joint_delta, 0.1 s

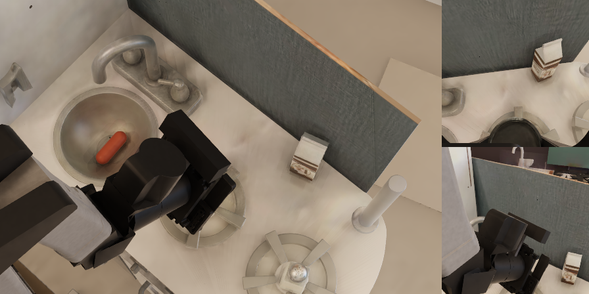R joints -9 97 13 45 0 0, 293 -48 81, 77 -13 -63, -17 -99 0, 61. Camera 96 -246 1054, 25 20 -95, 63 -78 0

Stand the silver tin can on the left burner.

R489531491526502502494
